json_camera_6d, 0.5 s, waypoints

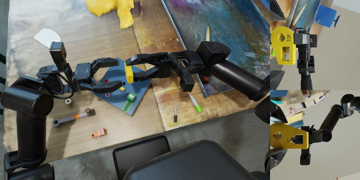R -26 -73 536, -99 13 -11, 0 -66 -75, 56. L -38 -63 519, 99 -13 11, 17 75 -64, 103. Camera 709, 0 -32 -95
{"right": {"position": [-0.026, -0.073, 0.536], "rotation": [0.168, 0.737, -0.655, -0.004, -0.664, -0.748], "gripper": 0.056}, "left": {"position": [-0.038, -0.063, 0.519], "rotation": [-0.002, -0.654, -0.757, 0.166, 0.746, -0.645], "gripper": 0.103}}

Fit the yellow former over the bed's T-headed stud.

{"right": {"position": [-0.026, -0.073, 0.536], "rotation": [0.168, 0.737, -0.655, -0.004, -0.664, -0.748], "gripper": 0.015}, "left": {"position": [-0.013, -0.066, 0.523], "rotation": [-0.002, -0.655, -0.756, 0.164, 0.745, -0.646], "gripper": 0.102}}
